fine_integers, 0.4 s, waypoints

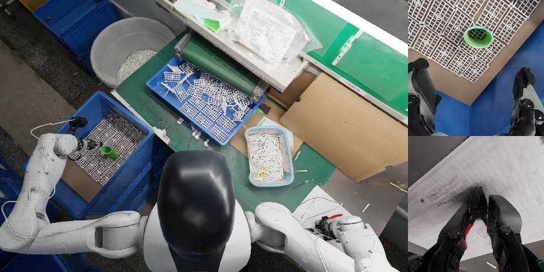R -42 -558 19, -1 1 -100, 99 17 -1, 20. L 385 524 95, 27 -2 -96, -8 -100 0, 91. Camera 69 -35 1124, 31 0 -95, -4 -100 -2
-4166,-55804,1924,-20228,-23901,-6,2047,38479,52400,9529,30974,-1296,4327,9064

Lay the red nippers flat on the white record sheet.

-4067,-56232,2019,-20287,-23971,68,574,38480,52417,9521,30973,-1300,4320,9158
